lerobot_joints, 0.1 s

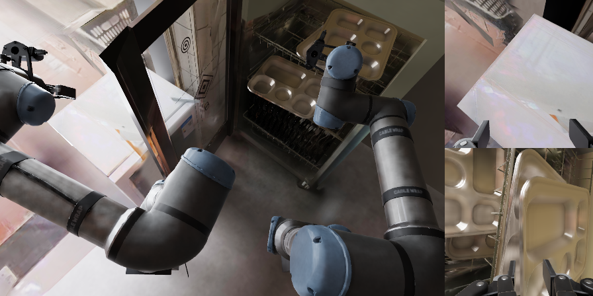R joints 79 -106 115 -146 -103 -78, 533 -334 350, 65 -35 -68, 59 -32 74, 34. L joints -24 -66 -102 -89 63 63, 379 529 369, 49 -1 -87, -1 -100 0, 88. Camera -119 44 994, 47 0 -88, 1 -100 0
{"right_j1.pos": 79.5, "right_j2.pos": -105.8, "right_j3.pos": 115.2, "right_j4.pos": -145.5, "right_j5.pos": -103.1, "right_j6.pos": -78.3, "right_grip.pos": 39, "left_j1.pos": -24.1, "left_j2.pos": -65.9, "left_j3.pos": -102.5, "left_j4.pos": -89.2, "left_j5.pos": 63.3, "left_j6.pos": 63.2, "left_grip.pos": 100}

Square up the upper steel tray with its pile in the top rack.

{"right_j1.pos": 78.8, "right_j2.pos": -103.6, "right_j3.pos": 115.8, "right_j4.pos": -148.5, "right_j5.pos": -102.6, "right_j6.pos": -78.8, "right_grip.pos": 39, "left_j1.pos": -24.1, "left_j2.pos": -65.9, "left_j3.pos": -102.5, "left_j4.pos": -89.2, "left_j5.pos": 63.3, "left_j6.pos": 63.2, "left_grip.pos": 100}
